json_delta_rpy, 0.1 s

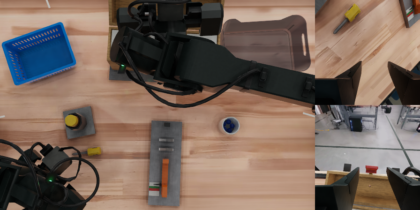R 280 -19 225, 90 3 -43, 4 -100 2, 44. L -103 202 85, -21 -37 -91, -55 -73 42, 43. Camera 2 1 858, 11 0 -99, 0 -100 0

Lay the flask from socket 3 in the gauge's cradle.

{"right": {"position": {"x": -3.3, "y": -1.7, "z": -2.4}, "rotation": {"roll": -0.4, "pitch": 0.7, "yaw": 4.1}}, "left": {"grip": 0.54}}
